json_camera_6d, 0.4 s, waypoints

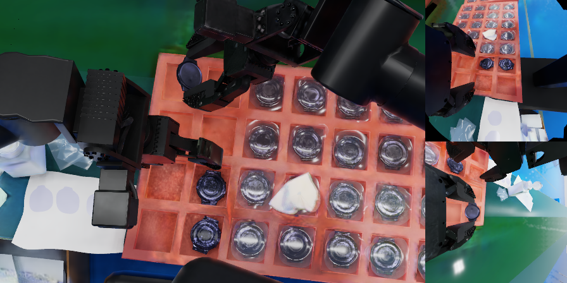R -37 -103 904, -66 16 74, 4 -97 25, 55. L -39 35 892, 36 28 89, -93 0 38, 76. Camera 906, 0 -22 -98
{"right": {"position": [-0.037, -0.103, 0.904], "rotation": [-0.754, -0.195, -0.627, 0.041, -0.967, 0.251], "gripper": 0.055}, "left": {"position": [-0.039, 0.035, 0.892], "rotation": [-0.108, 0.960, -0.257, -0.927, -0.003, 0.376], "gripper": 0.076}}

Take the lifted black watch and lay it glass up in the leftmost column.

{"right": {"position": [-0.046, -0.101, 0.926], "rotation": [-0.870, -0.179, -0.459, 0.074, -0.969, 0.238], "gripper": 0.014}, "left": {"position": [-0.030, 0.042, 0.904], "rotation": [-0.098, 0.964, -0.246, -0.980, -0.050, 0.195], "gripper": 0.076}}
